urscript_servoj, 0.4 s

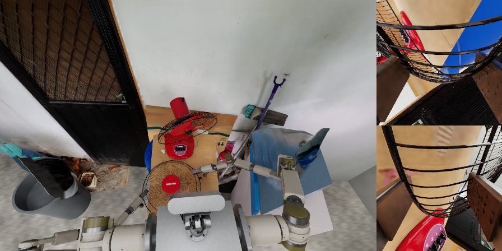R joints -36 63 -68 -34 -36 -27, 476 -42 64, 4 90 -44, -26 44 86, 51. L joints 74 18 -103 96 42 -31, 339 338 66, 80 -45 -40, -8 59 -81, 61. Camera -90 23 1324, 64 -3 -77, -6 -100 -2
servoj([-0.6369, 1.0911, -1.1831, -0.5899, -0.6368, -0.4711]) # right
rq_move(100) # right
servoj([1.2991, 0.3218, -1.7970, 1.6772, 0.7249, -0.5342]) # left
rq_move(69) # left

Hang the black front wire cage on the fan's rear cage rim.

servoj([-0.5749, 0.9175, -1.4441, -0.5982, -0.5436, -0.5220]) # right
rq_move(117) # right
servoj([1.3617, 0.3075, -1.9067, 1.6588, 0.8929, -0.3367]) # left
rq_move(84) # left
